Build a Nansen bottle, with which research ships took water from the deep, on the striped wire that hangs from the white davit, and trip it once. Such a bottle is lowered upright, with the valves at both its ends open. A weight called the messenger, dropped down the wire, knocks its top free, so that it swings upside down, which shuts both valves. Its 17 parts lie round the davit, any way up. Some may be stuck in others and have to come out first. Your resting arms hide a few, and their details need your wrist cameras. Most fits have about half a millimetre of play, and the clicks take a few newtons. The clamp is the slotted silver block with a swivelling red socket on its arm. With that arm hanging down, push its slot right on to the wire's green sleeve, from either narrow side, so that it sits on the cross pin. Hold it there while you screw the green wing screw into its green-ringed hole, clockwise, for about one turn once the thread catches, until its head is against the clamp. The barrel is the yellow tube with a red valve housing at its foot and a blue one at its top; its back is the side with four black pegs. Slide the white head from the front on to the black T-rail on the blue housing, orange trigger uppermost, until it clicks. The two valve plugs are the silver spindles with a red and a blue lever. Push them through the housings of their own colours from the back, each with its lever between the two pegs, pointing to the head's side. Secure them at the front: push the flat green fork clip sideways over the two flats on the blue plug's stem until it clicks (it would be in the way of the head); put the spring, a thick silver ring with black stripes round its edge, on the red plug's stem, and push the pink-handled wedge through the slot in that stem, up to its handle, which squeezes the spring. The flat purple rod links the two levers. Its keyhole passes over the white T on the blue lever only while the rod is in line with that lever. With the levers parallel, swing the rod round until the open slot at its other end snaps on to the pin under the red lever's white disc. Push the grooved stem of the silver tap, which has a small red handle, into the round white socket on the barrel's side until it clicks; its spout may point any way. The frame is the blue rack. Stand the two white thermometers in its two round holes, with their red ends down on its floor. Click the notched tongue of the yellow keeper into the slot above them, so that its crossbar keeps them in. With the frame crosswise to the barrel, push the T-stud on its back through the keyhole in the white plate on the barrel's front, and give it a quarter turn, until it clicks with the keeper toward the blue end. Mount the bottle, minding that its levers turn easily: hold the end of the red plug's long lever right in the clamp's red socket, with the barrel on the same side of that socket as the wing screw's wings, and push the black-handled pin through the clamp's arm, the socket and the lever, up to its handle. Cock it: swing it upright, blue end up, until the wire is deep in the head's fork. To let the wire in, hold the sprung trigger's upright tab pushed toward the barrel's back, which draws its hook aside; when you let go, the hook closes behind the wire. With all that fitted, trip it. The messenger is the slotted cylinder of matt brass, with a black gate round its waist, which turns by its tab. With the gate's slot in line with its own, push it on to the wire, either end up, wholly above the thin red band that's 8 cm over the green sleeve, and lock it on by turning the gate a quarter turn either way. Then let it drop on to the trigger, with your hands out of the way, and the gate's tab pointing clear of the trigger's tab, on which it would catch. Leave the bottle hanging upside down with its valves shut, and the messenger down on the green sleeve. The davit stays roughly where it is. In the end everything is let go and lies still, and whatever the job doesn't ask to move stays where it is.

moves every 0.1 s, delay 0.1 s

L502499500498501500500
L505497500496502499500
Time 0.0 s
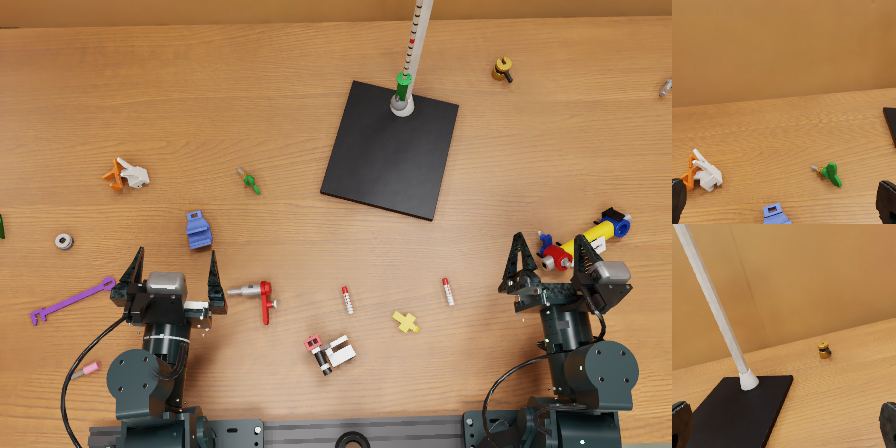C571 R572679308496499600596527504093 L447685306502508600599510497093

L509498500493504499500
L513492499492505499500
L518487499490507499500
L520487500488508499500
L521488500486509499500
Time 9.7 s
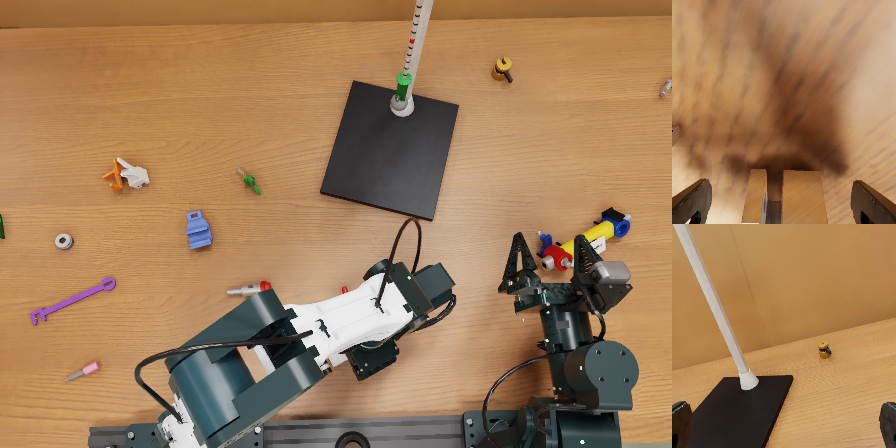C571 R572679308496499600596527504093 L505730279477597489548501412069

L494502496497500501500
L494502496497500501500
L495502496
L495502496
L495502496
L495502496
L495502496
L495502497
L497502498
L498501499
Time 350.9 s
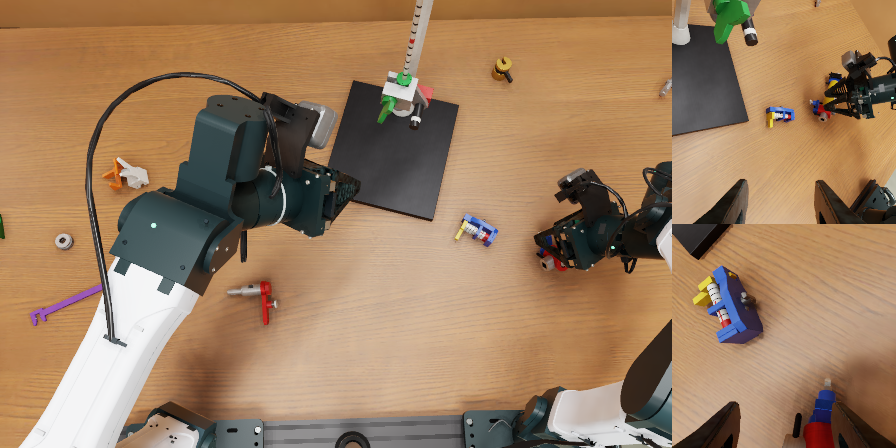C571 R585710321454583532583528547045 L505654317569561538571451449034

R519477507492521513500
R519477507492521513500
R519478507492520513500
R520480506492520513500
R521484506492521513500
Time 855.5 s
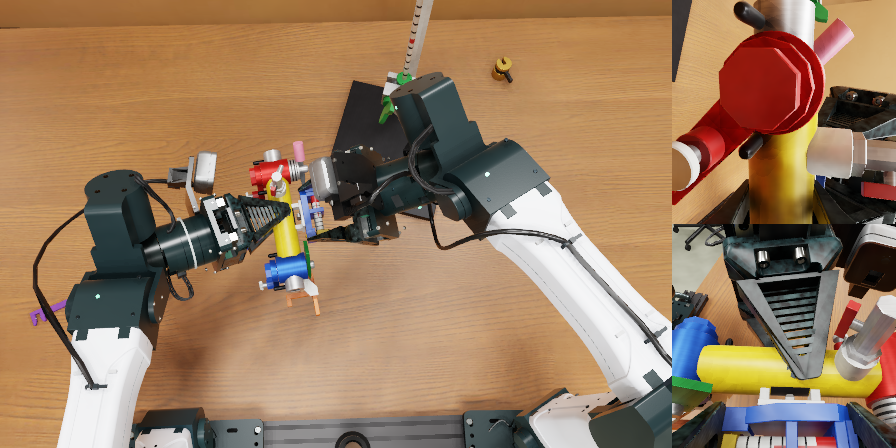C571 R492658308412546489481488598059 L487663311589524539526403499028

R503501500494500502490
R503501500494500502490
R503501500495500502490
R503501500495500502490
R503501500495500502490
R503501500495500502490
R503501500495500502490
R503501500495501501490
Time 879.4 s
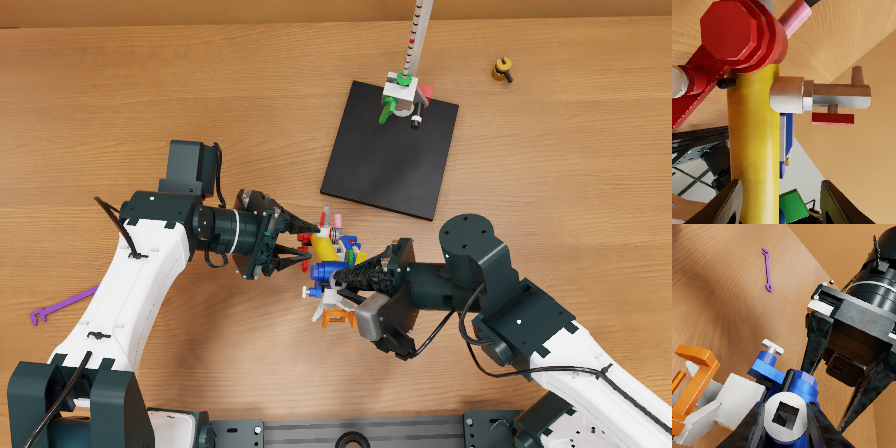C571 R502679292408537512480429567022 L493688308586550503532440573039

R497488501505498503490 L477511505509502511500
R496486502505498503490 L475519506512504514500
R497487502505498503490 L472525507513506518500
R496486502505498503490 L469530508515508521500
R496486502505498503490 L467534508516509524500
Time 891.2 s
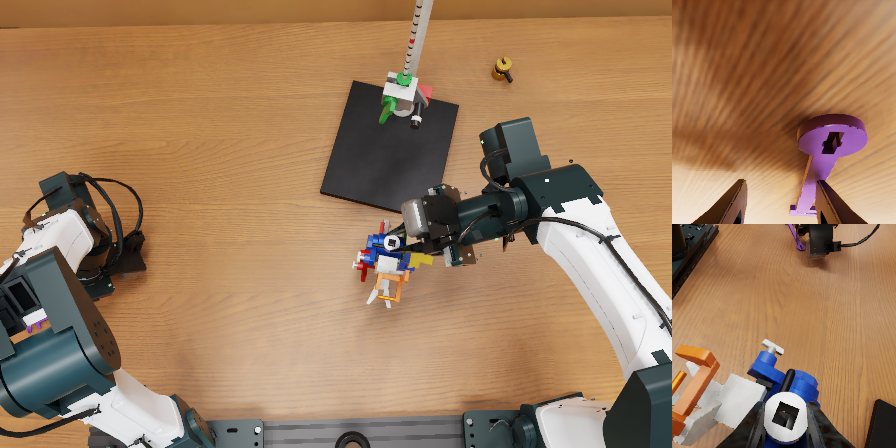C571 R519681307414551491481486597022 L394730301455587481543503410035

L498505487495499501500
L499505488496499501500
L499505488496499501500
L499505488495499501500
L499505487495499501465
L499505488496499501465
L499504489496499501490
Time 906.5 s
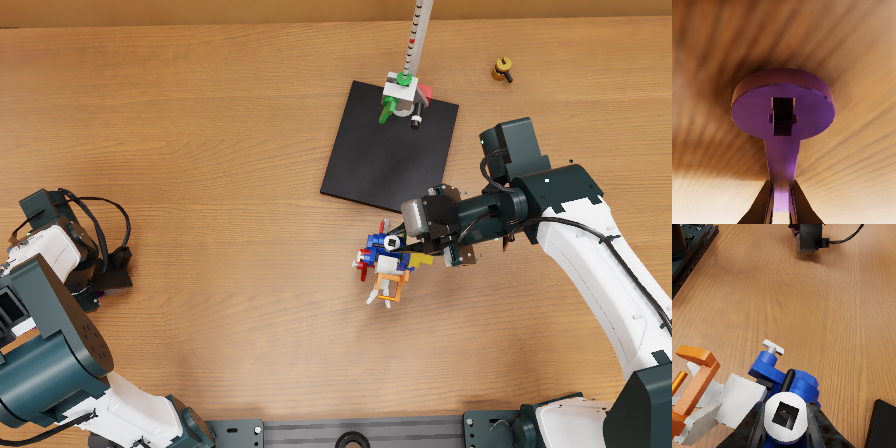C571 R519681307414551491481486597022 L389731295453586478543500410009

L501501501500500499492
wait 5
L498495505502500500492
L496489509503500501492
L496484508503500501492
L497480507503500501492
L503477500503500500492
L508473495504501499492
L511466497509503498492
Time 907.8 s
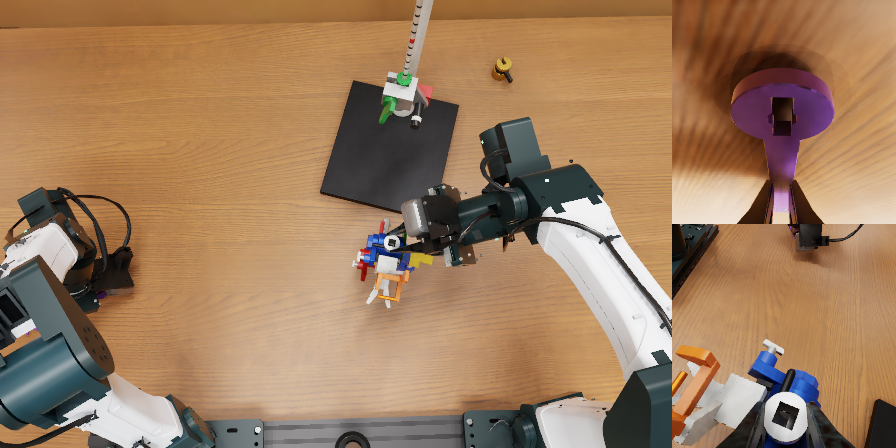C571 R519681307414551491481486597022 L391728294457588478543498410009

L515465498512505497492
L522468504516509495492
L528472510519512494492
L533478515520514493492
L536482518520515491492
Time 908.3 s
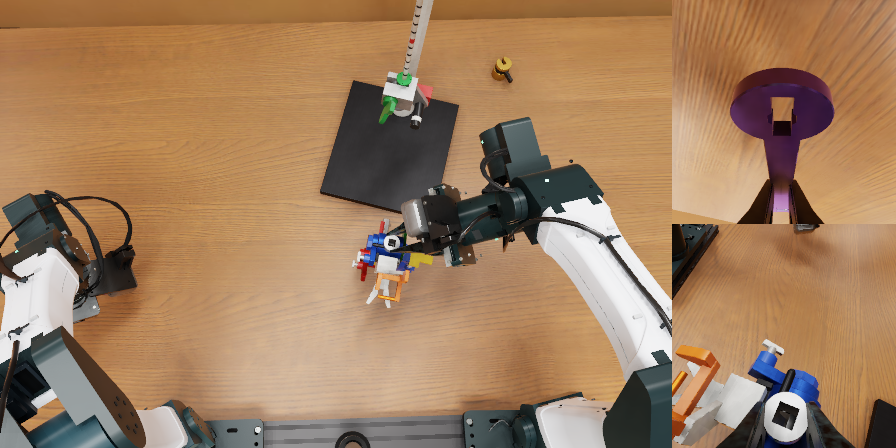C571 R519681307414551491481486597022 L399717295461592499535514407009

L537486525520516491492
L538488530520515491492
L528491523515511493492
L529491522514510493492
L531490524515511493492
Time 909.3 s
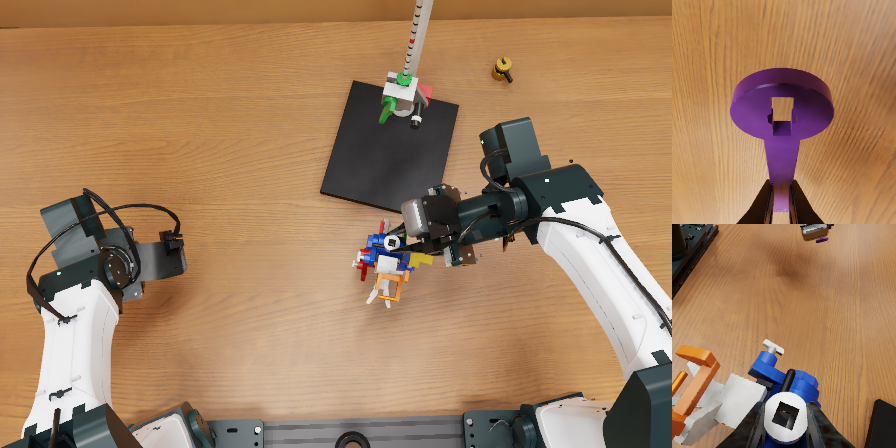C571 R519681307414551491481486597022 L422712313486590542511543411009

L537484518514512491492
L532485514512510492492
L534484512512511491492
L538482513513512490492
L533484510511510491492
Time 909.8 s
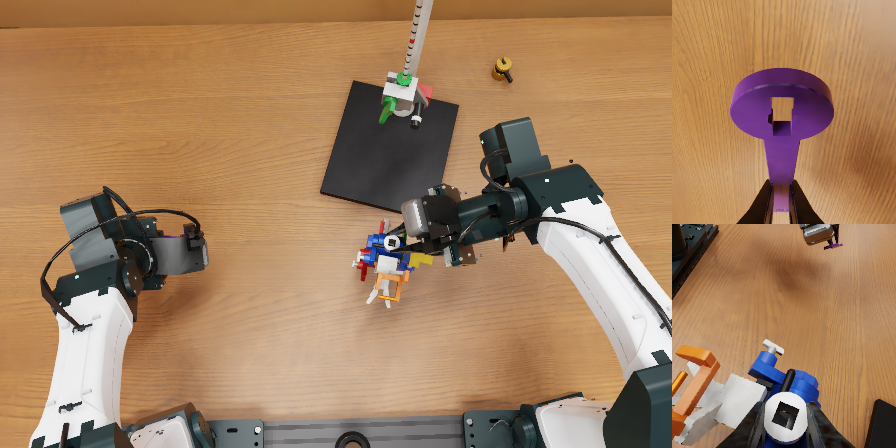C571 R519681307414551491481486597022 L435709320502584555502555416009

L535482508512511490492
L539481507512513490492
L534482505511511491492
L536481504511512490492
L539480502511513490492
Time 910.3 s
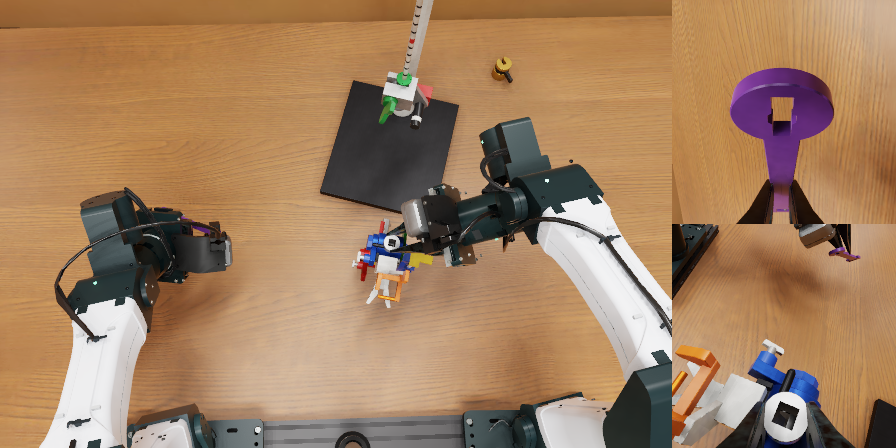C571 R519681307414551491481486597022 L447705323519575563496565424009

L534482501509511491492
L535480498509512490492
L539478496510514489492
L533480496509512491492
L535480493509513490492
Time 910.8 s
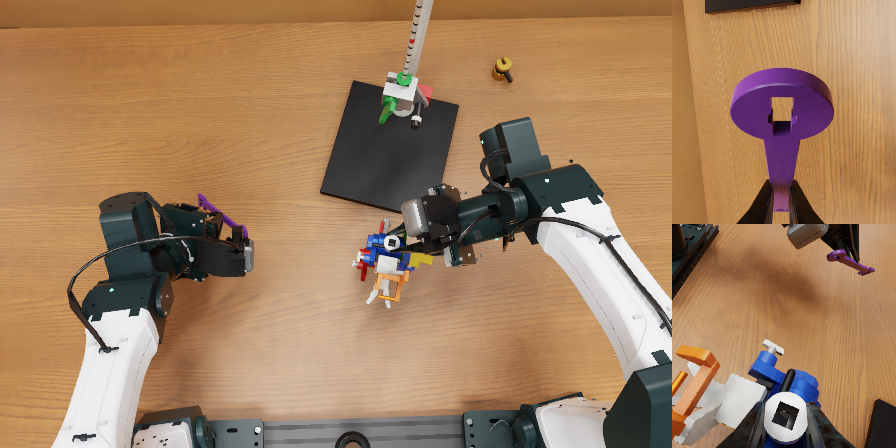C571 R519681307414551491481486597022 L461699324538565566490574433009

L538479491509515489492
L532481491508513491492
L533479488508514490492
L537478485509516489492
L531481487507513491492
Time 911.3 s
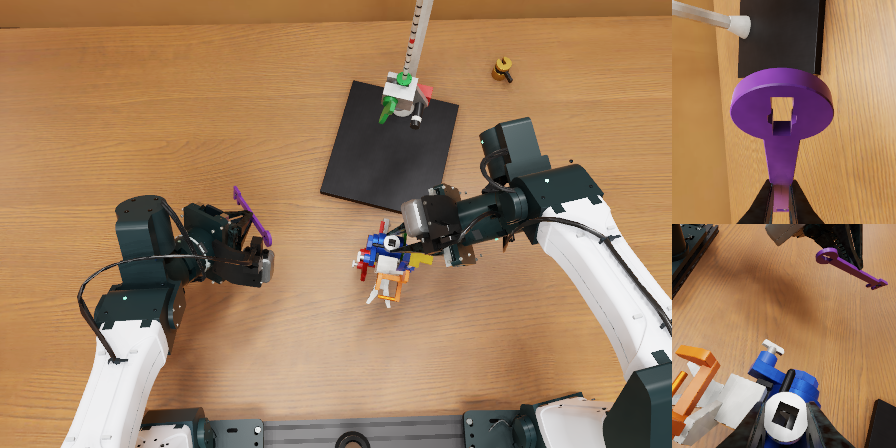C571 R519681307414551491481486597022 L473694322555553564487581444009

L532485487505515491492
L534488489505516490492
L538489491507520489492
L538492491507522489492
L537492495509522489492
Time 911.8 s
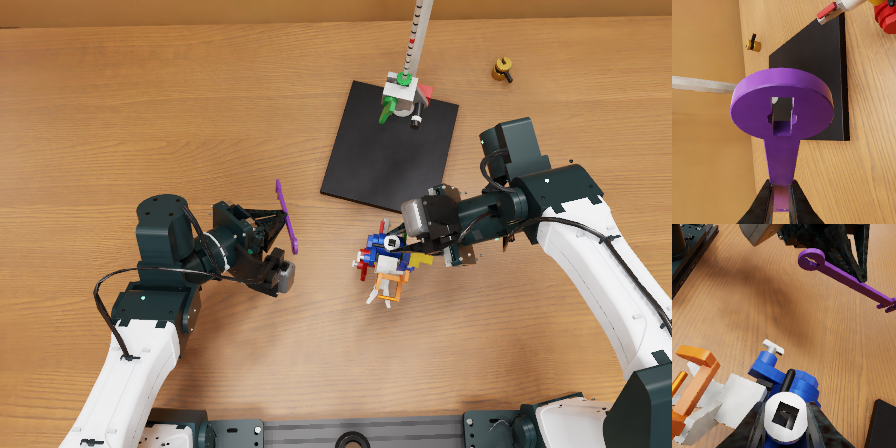C571 R519681307414551491481486597022 L486689321574540555485588456009

L536491498510521490492
L525494496506516493492
L521499492503513494492
L519497493504510495492
L519501492502509495492
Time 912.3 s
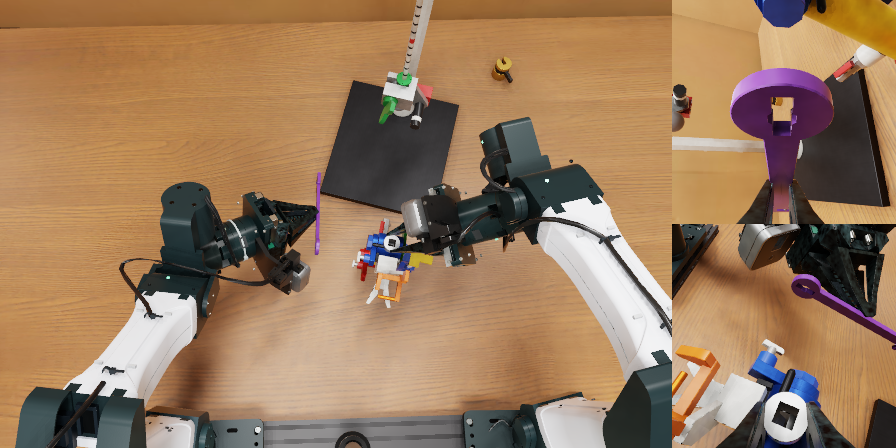C571 R519681307414551491481486597022 L497689321586527542486594468009

L514502492499507496492
L511502492499505497492
L511499493500505497492
L511498493501504498492
L510499493500504498492
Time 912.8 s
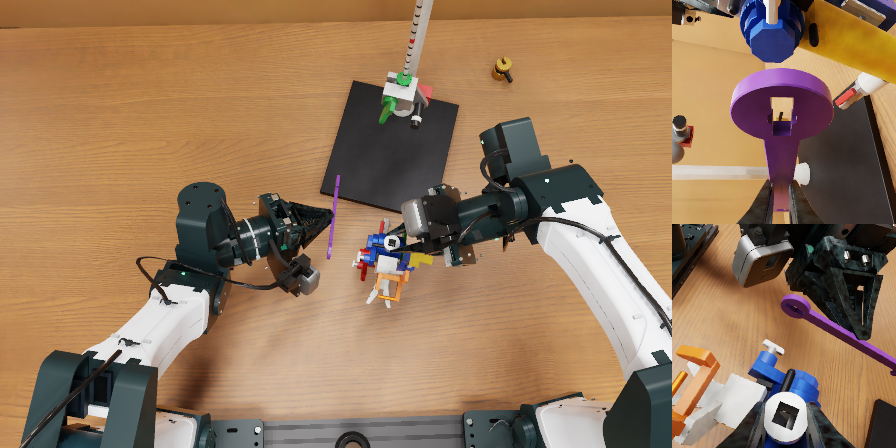C571 R519681307414551491481486597022 L501691320590524536486595471009

L509497494500503498492
L509496495
L507495496
L504495497
L502495499
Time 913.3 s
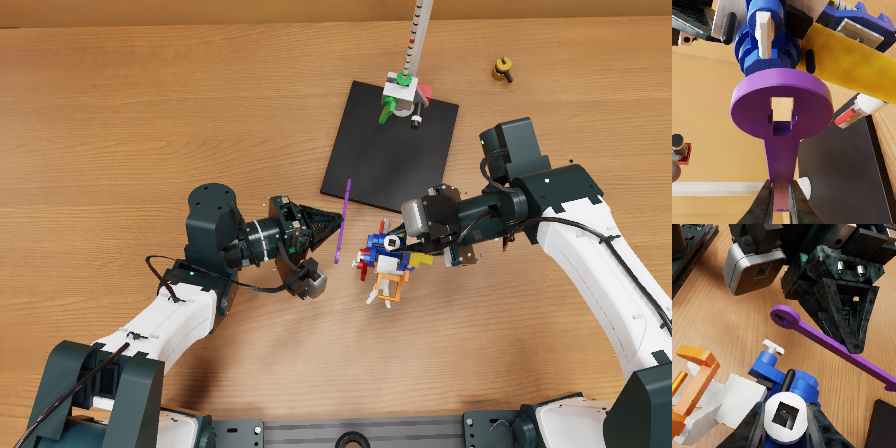C571 R519681307414551491481486597022 L504691319591524533486595471009

L501495499
L501496499
L501495499
L501495499
L501496499
L501496499
L501496499
L501496499
L501496499
L501496499
L501497499
L500496499
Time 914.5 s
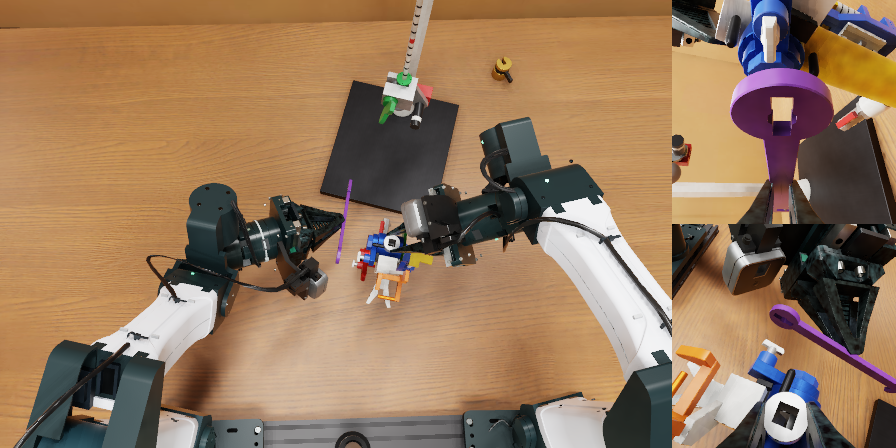C571 R519681307414551491481486597022 L504691319591523533487595471009

L500497499
L500497500
L500497500
L499497500
L499497500
L499497500
L499497500
L499497500
L499497500
L499498500
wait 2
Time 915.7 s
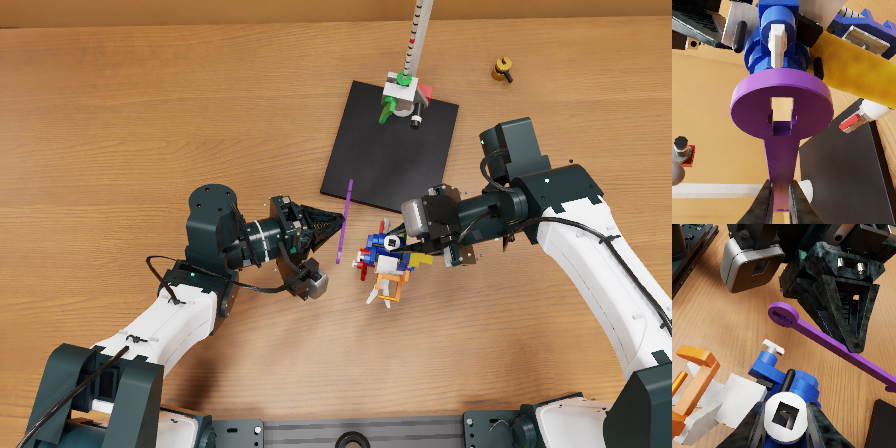C571 R519681307414551491481486597022 L504690318592523533487595471009

hold
L502499501501499500492
L504499501502499499492
L507499501501500498492
L508502502
L509505502498500499492
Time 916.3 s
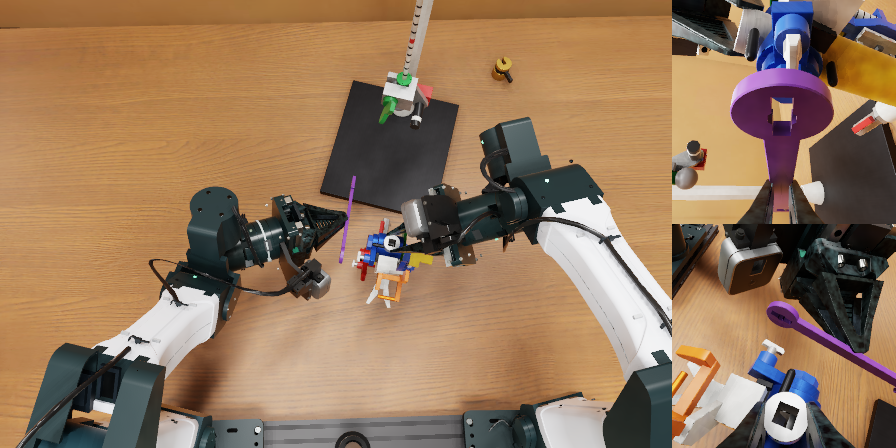C571 R519681307414551491481486597022 L506688318592519534489596476009

L508506503498500499492
L507506503
L505507502497500499492
L503506502
L501507502497500500492
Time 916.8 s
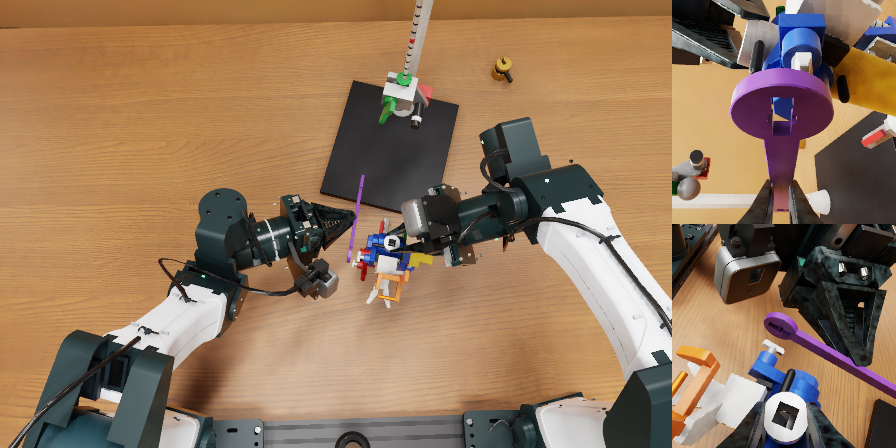C571 R519681307414551491481486597022 L508688319593517534491597477009

L501507501497500501492
L501506501
L501506501
L501506501
L501506501
L501506501
L501506501
L501505501
L501503501
hold
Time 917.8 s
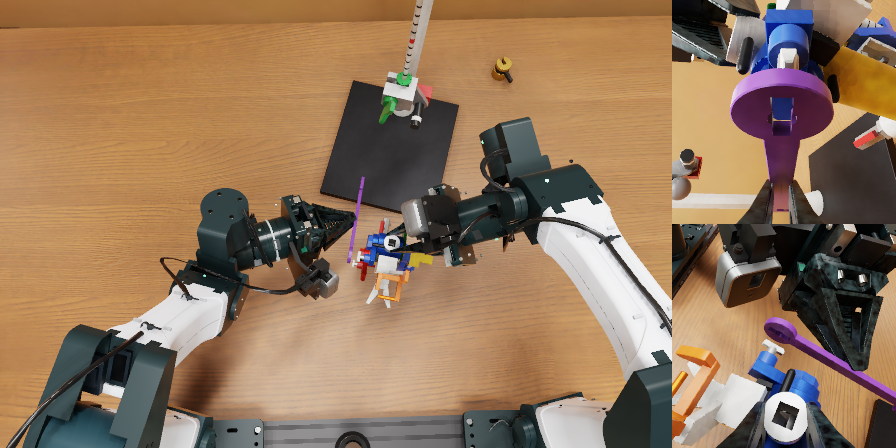C571 R519681307414551491481486597022 L508689319593519533490596474009

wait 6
L500499501
L500498501
L500498501
L500498501
L500498502
L500498502
L502498501
L504497501
L504497501
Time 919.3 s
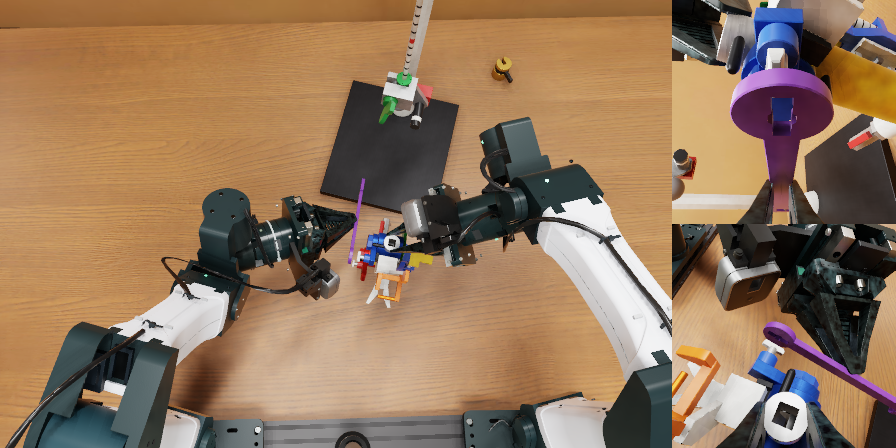C571 R519681307414551491481486597022 L509690318592520533489596473009

L502497502
L500497503
L500496503
L500496502
L500495502
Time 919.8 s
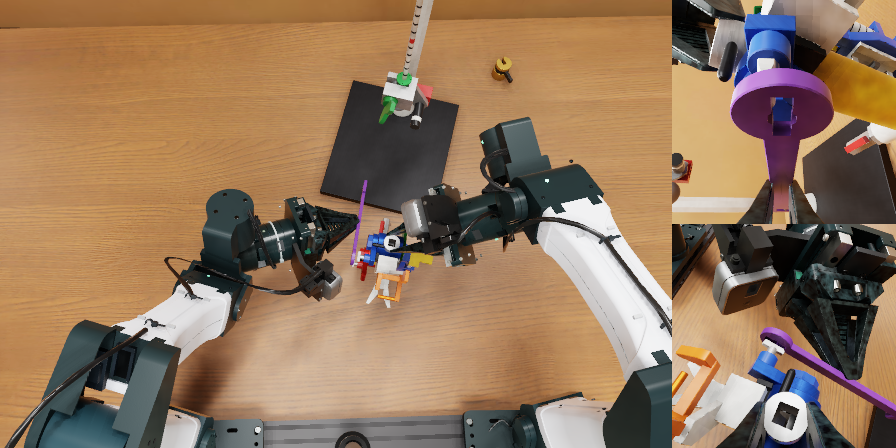C571 R519681307414551491481486597022 L509691318592520533489595472009

L500495502
L500495502
L500495502
L500495502
L500495502
L500496502
L500497502
L500497502
L500497501
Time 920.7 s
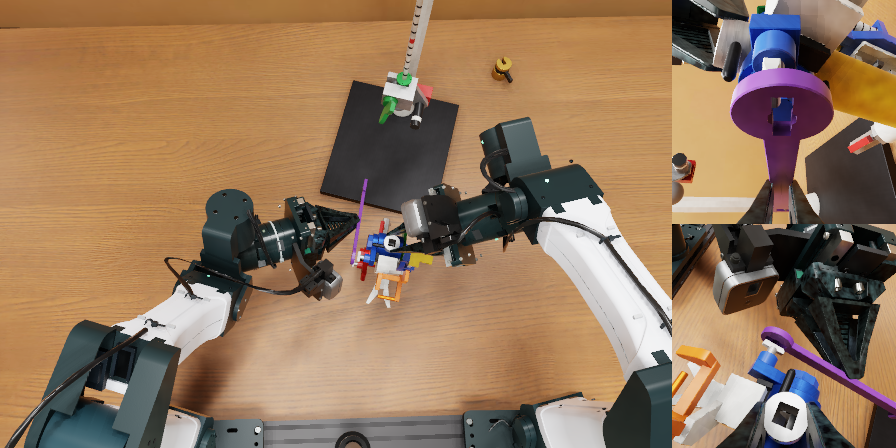C571 R519681307414551491481486597022 L510690319592519533489596474009

L500497501
L500497502
L500497502
L500497501
L500497502
L500498502
L500497501
L500497501
L500498501
L500498501
L501497501
L502497501
L502497501
L501496501
L501496502
L501496501
L501497501
L501497501
L501497501
L501497501
L501497501
L501497501
L500498500
L500499500
hold
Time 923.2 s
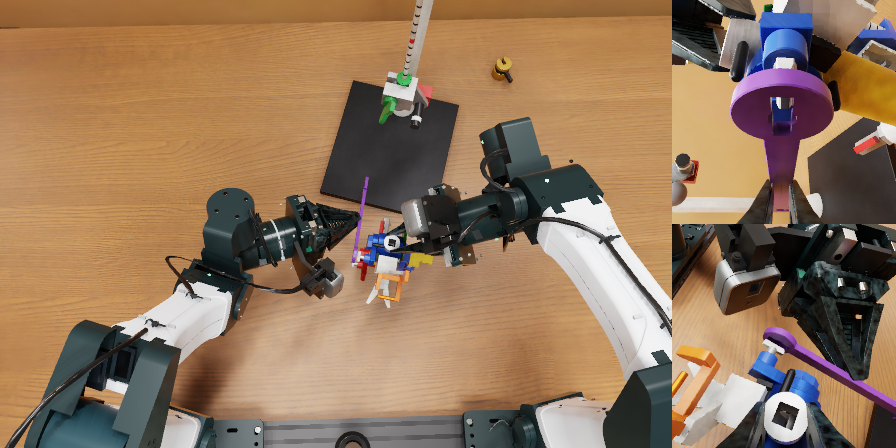C571 R519681307414551491481486597022 L510690319592519533490596474009

hold
L500499499
L501499499499500499492
hold
hold
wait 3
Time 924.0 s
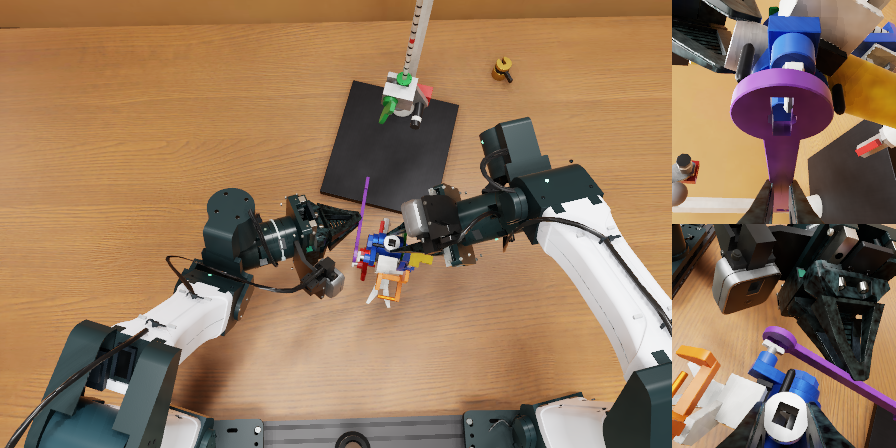C571 R519681307414551491481486597022 L510689319593518533491596473009

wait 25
L500501499
hold
hold
hold
hold
hold
L502501500
L504501499
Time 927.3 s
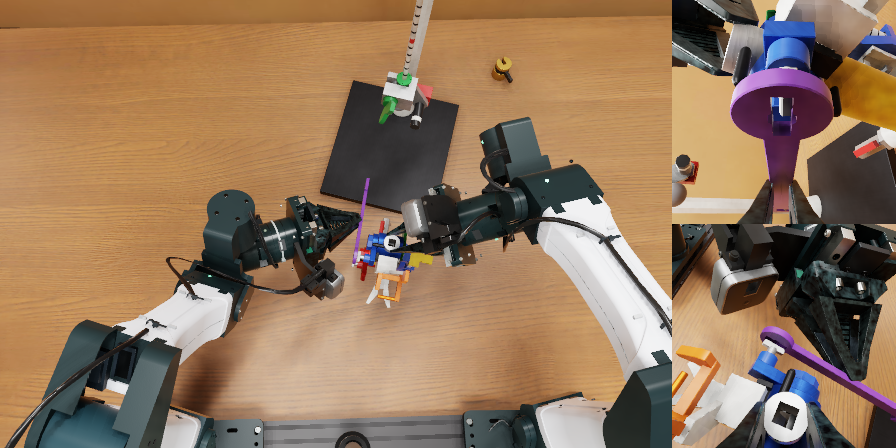C571 R519681307414551491481486597022 L510689319593518533491596473009

L503502499
L503502499
L503501499
L502501499
L502501499
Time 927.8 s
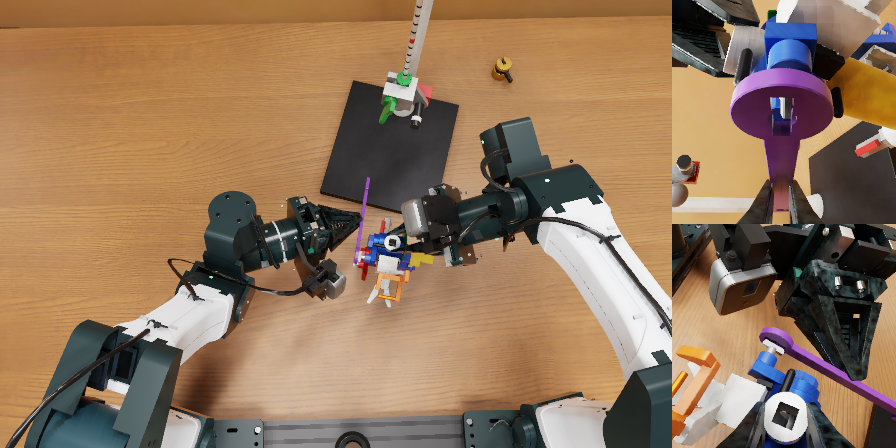C571 R520681307415551491481486597022 L511690319592518534491596474009

L503501499
L503501499
L502501499
L502501499
L503501499
L502501499
L502501499
L502501499
L502501499
L502501499
L502501499
L502501499
L502501499
L502501499
L502501499
L502500499
L502500499
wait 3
R498498499 L502501498
R497497498500498502490 L503501498500501498492
R497497499 L503501498
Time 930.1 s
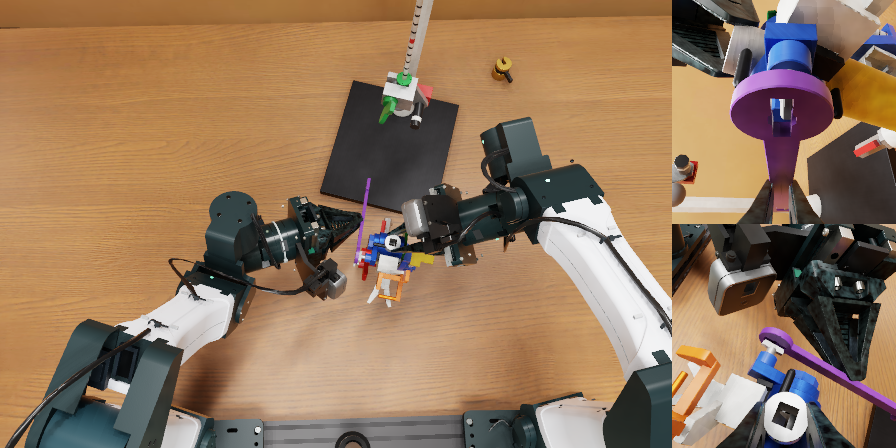C571 R520682307415551491482486597022 L511690319592518534491596474009

R496497498 L502502497
R495497498 L501502496
R495497498 L501501497
R495497498 L501501497
R495497498 L501501497
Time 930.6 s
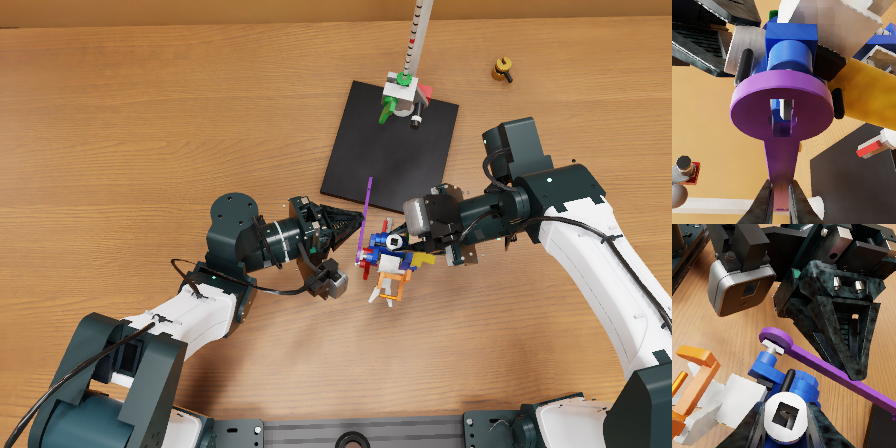C571 R520682307415552492482486597022 L511690319592517534492596473009

R495497498 L501501497
R495497498 L501501497
R494495498500498503490 L502501496
R493494497501498503490 L503501496
R493494497501498503490 L503501496
R493494497501497503490 L503501496
R493494497501497503490 L502501496
R493494497501497503490 L502501496
R493494497501497503490 L502501496
R493494497501497503490 L503501496
R493494497500498503490 L502501496
R493494497500498503490 L502501496
R496497497 L502500499
R499498497500499501490 L501499501500500500492
R501500497499500500490 L500498503
R503502497 L499497505501499500492
R503502498 L499497506
R501501499 L498498505
R501501500 L495500504500498501492
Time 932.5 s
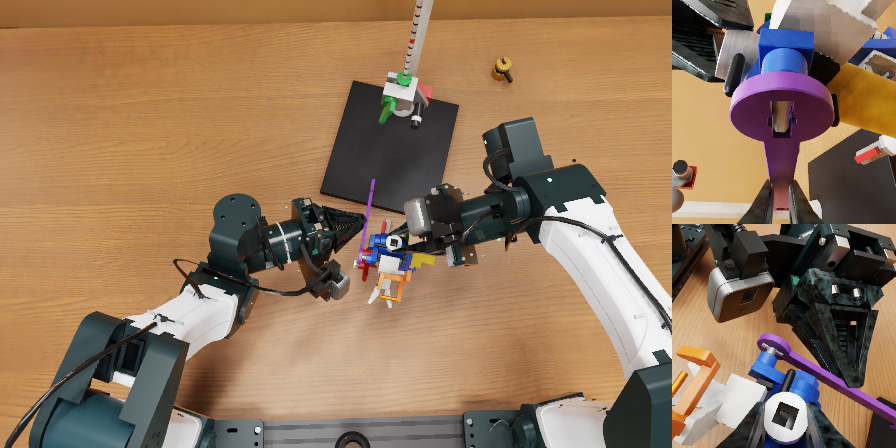C571 R520681307414550491482487597022 L512690318593517533492596473009

L495500505
L495500505
L495499505
L495499505
L495499505
L495499505
L495499505
L495499505
R500500502 L495499505
R500500502 L495499505
L495499505
L495499505
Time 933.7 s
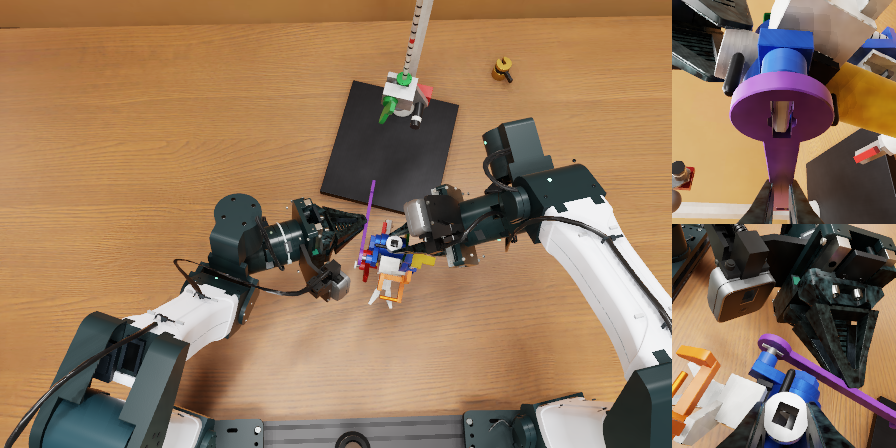C571 R520681307414551491482487598022 L512691318593518533492596472009

L496498504
L496498504
L497498504
L496498504
L496498504
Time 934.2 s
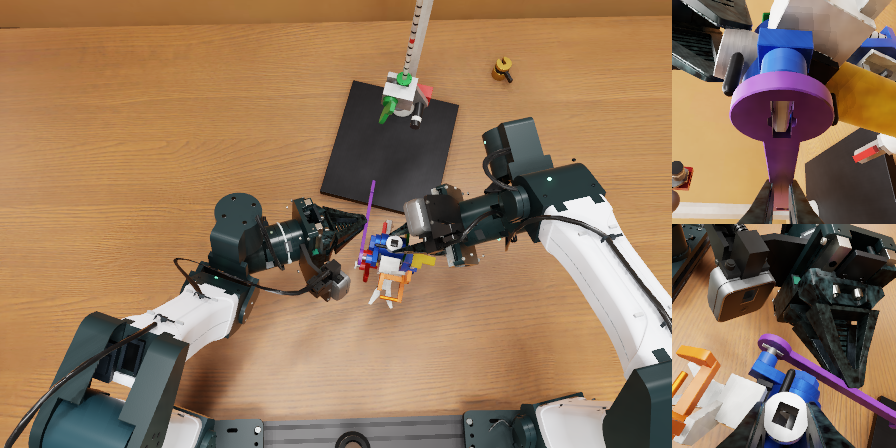C571 R520681307415551490482488598022 L512691318593518533491596472009

L496498503
L496498503
L496498503
L496498504
L496498503
L497498503
L497499503
L497499503
L499499502501500501492
L502499501501501501492
L504499500
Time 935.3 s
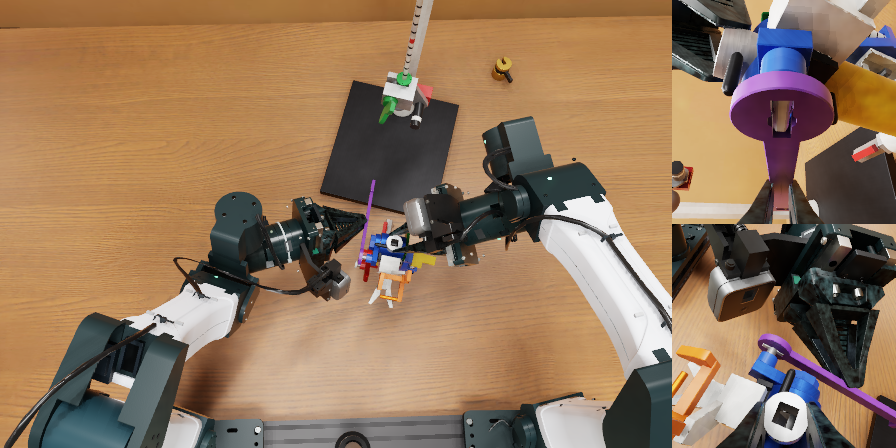C571 R520681307415551491482488598022 L512691319593519533490596472009

L506499499501503501492
L507499499500503502492
L506498499501503501492
L506497499502502500492
R499499499 L505496499
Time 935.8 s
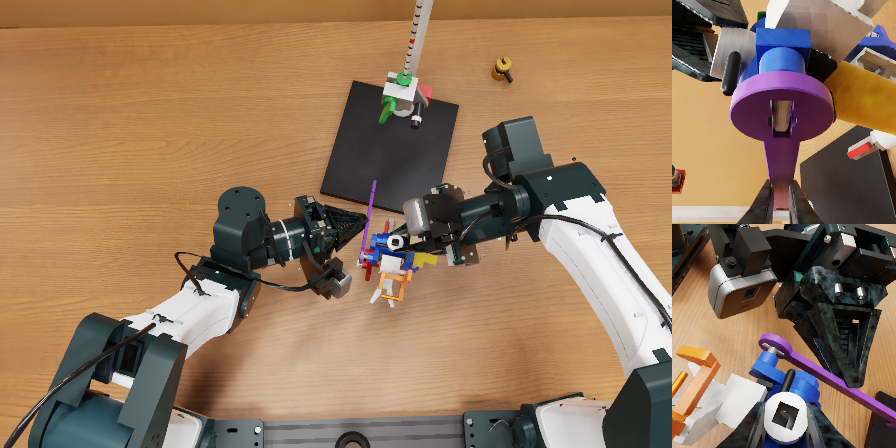C571 R521682307415553491482487598022 L513691319593521532488595471009

R499499499 L505497499
R499499499 L505496499
R499498499 L505496499
R499499499 L505497499
R499499499 L505496499
R499499499 L505496499
R499499499 L505496499
R499498499 L505497499
R499499499 L505496499
R499499499 L504497499
L503497500
L503497500
L503497500
L503497500
L503498500
L502498500
L502498500
